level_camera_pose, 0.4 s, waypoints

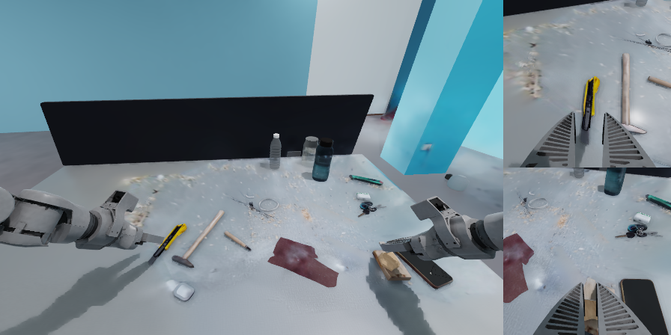R 412 524 411, -20 82 54, 94 0 35, 21. L -318 515 437, 13 82 56, 97 1 -24, 50. Base. Camera 607, 0 51 86, 100 1 0
R603631353480582554594500535021 L421629359513582556597501476050 B500500500

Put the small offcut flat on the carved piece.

R606633349480582554594500535017 L421629359513582556597501475050
